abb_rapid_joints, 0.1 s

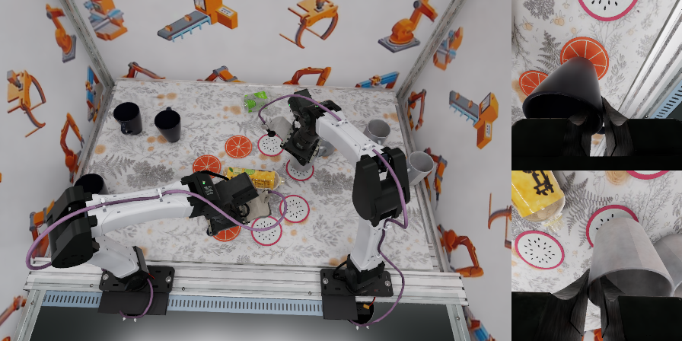R joints 24 110 90 -59 -7 -40, 350 -161 105, 12 18 -98, 89 -45 3, 10. L joints -64 83 62 -53 -3 12, 130 69 113, 14 -24 -96, -96 -25 -7, 11. Camera -168 -2 953, 49 -2 -87, 2 -100 3
T_ROB_R: MoveAbsJ [24.0,109.6,90.0,-59.2,-7.2,-39.7], vmax, fine, tool0;
T_ROB_R: g_MoveTo 9.7;
T_ROB_L: MoveAbsJ [-63.9,82.7,61.9,-52.9,-2.7,11.6], vmax, fine, tool0;
T_ROB_L: g_MoveTo 10.8;

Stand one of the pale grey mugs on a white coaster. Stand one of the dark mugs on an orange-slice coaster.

T_ROB_R: MoveAbsJ [24.0,108.8,90.3,-59.3,-7.9,-39.8], vmax, fine, tool0;
T_ROB_R: g_MoveTo 0.0;
T_ROB_L: MoveAbsJ [-63.9,82.0,62.2,-51.5,-3.6,12.0], vmax, fine, tool0;
T_ROB_L: g_MoveTo 0.0;
